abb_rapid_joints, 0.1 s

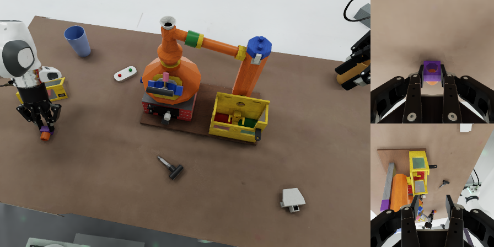R joints 40 5 -46 -88 34 79 87, 526 -281 352, -19 50 -85, -98 -6 18, 48. L joints -4 12 16 -121 0 104 7, 407 536 22, -49 -9 -87, 17 -98 0, 30. Camera 140 4 763, 45 8 -89, 19 -98 1
T_ROB_R: MoveAbsJ [40.4,4.6,-45.5,-88.5,33.5,78.6,87.5], vmax, fine, tool0;
T_ROB_R: g_MoveTo 47.8;
T_ROB_L: MoveAbsJ [-3.7,12.4,16.1,-121.0,-0.3,103.7,6.6], vmax, fine, tool0;
T_ROB_L: g_MoveTo 30.4;

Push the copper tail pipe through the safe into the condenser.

T_ROB_R: g_MoveTo 48.1;
T_ROB_L: MoveAbsJ [-3.8,12.0,16.1,-121.0,0.0,103.4,6.8], vmax, fine, tool0;
T_ROB_L: g_MoveTo 0.0;
